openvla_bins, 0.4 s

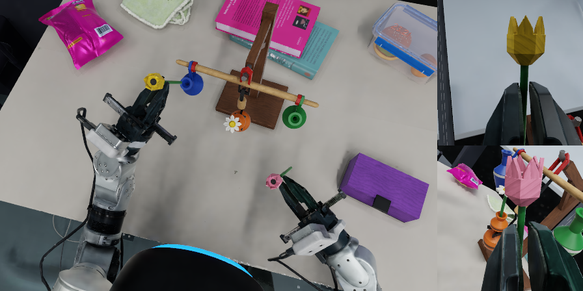R 109 62 526, -63 -76 16, 66 -63 -41, 5. L -81 -87 454, 56 -65 -52, 75 66 -3, 5. Camera 693, 0 -37 -93

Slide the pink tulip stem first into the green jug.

145 119 114 146 89 168 8 128 128 128 128 128 128 7
